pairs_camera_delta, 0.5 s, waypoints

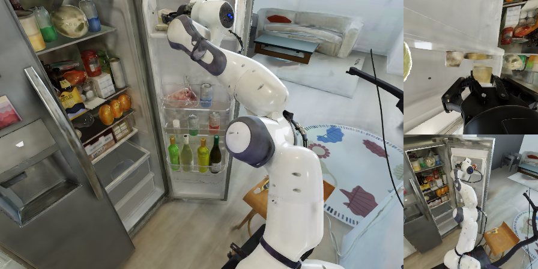R -134 -484 892, -61 -38 70, -78 46 -43, 45. Camera 1756, 0 -75 -66

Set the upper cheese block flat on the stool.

position x=-3 y=+79 z=-83 rotation rx=-13.0 ry=+19.2 rz=+7.2 grip=-39
